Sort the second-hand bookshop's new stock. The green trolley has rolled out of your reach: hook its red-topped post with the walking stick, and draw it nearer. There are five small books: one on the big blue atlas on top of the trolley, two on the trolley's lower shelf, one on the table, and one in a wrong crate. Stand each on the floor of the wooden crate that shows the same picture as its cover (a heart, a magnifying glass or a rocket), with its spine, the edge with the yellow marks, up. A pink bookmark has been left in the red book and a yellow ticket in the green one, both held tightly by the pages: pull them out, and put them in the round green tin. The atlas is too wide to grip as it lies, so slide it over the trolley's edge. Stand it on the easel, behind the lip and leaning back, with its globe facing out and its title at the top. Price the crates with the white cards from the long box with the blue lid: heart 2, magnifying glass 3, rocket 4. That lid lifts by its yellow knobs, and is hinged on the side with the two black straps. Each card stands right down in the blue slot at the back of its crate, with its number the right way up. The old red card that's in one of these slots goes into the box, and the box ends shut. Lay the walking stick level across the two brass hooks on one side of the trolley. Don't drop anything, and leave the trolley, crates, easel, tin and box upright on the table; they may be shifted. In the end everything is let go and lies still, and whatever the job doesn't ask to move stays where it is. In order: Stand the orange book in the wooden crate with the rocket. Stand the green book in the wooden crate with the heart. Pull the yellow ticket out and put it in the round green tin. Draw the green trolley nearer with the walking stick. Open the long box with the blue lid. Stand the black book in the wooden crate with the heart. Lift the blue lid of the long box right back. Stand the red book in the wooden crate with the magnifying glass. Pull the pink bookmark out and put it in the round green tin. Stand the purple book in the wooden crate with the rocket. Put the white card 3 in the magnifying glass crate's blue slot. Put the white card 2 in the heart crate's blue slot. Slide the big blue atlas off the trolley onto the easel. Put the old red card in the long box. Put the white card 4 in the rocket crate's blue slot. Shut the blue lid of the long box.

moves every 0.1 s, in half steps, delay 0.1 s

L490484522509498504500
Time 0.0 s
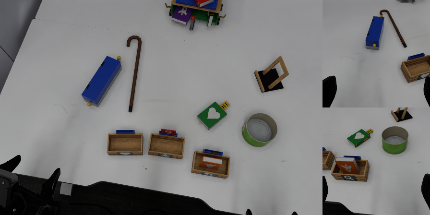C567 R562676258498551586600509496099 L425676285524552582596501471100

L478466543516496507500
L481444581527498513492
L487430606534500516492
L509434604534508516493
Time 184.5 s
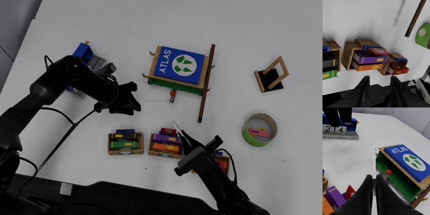C567 R513688310451524584576465555002 L482690327563577488577440521022

R523516524475518519499 L439544556521522525500
R523516522475518519499 L437542555519522525500
R523514522477518519499 L435542553519522525500
R521514523477518519499 L432540551517522525500
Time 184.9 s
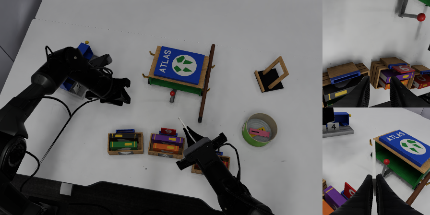C567 R517691313456531584585483550002 L472697337550586492586450503022

R520514521477518519499 L432538551517522525500
R522516518477518519499 L430536550515522526500
R521516516477518519499 L428536548513522526500
R521516516479518516499 L425536547513524526500
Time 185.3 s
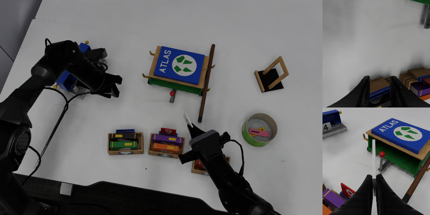C567 R520692316460536584590496544002 L463703344540592495591460491022

R519514517479518516499 L425534545511524526500
R519514515479518518499 L423532545511522526500
R519514515479518518499 L423530543509522525500
R521516512479518518499 L420530541507522525500
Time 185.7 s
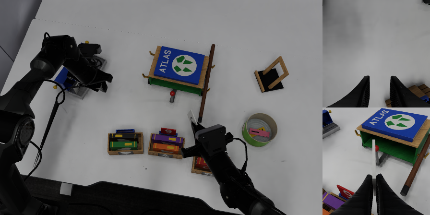C567 R523694318464542583593512534002 L450709353526597497594474477022

R519516513479518516499 L418528540507522525500
R518516511479518516499 L418528538505522528505
R518516511479518516499 L416526538505522528505
R522518510475522521499 L415526536503522528500
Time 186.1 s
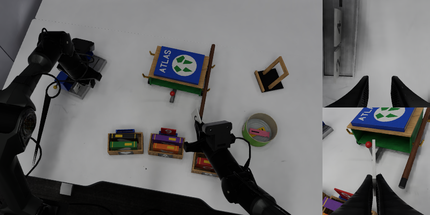C567 R525696319468548582594524523002 L438713360513599499593487466025

R524520510472526526499 L413524535503522528500
R526522507469528528499 L439516524502516520500
R526522507469530528499 L463508511500510512500
R523522504469530528499 L482502503499506506500
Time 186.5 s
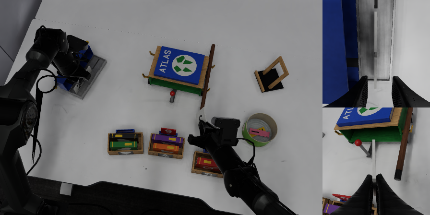C567 R529698320472555579592540505002 L427717364501600500590499457026

R523522504469530528499 L490500502
R522522500469530528499 L492500501
R520522498467530529499 L494500501
R520522496469530528499 L494500501
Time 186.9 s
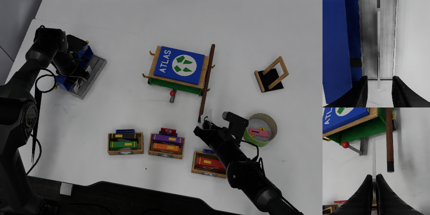C567 R533700321475563574583554482002 L427717365501600500590500456027

R517520495469530528499 L496500501
R515520491469530528499
R514518489466530527499
R514520487466530525499
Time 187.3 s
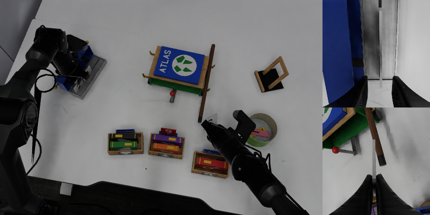C567 R535702320475570567567562459002 L426717365500600500589500455026

R516520487466530523499
R513520485468530522499
R513520483468530522499
R511518482468530522499
